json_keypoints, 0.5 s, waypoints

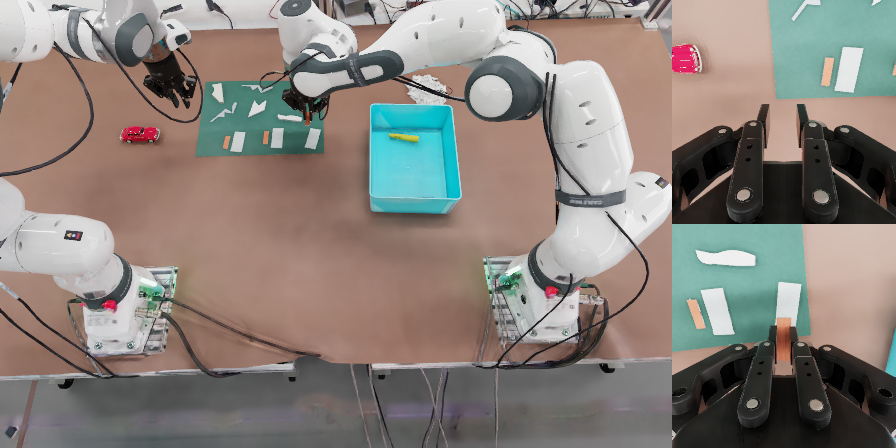R 483 51 117, 1 0 -100, -15 -99 0, 13. L 484 392 185, 0 1 -100, -5 -100 -1, 25. Camera -305 -22 1028, 43 0 -90, -3 -100 -2
{"right": {"points": [481.4, 50.5, 236.6, 485.2, 67.1, 116.7, 480.4, 34.5, 116.5]}, "left": {"points": [483.3, 391.8, 304.5, 482.4, 369.9, 184.4, 484.6, 414.9, 184.6]}}

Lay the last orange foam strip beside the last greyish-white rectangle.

{"right": {"points": [498.7, 78.5, 154.5, 500.9, 87.6, 34.5, 496.0, 68.2, 34.6]}, "left": {"points": [483.4, 391.6, 304.5, 482.5, 370.2, 184.4, 484.6, 414.5, 184.7]}}
